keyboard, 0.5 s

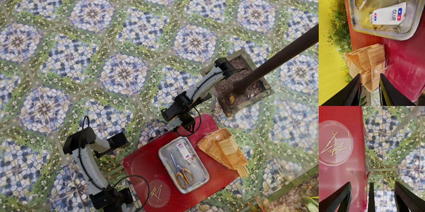R -172 939 -277, 16 94 -31, -89 -1 -46, 61. L 172 959 77, 40 65 -64, -31 76 57, 28. Camera 1116, 0 98 22, 100 0 0

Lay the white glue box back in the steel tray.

R> f2
